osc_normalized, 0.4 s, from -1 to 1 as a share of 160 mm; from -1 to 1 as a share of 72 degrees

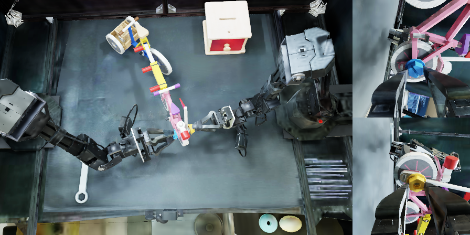R -65 -85 99, -33 94 1, -8 -4 100, 22. L -91 -12 102, 35 -94 -3, 28 7 96, 24. Camera -290 -27 914, 30 0 -95, -3 -100 -1

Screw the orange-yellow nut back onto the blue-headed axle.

[-0.007, 0.007, 0.002, -0.097, 0.256, 0.000, 1.00, 0.000, 0.000, -0.003, 0.060, -0.156, -0.001, 1.00]
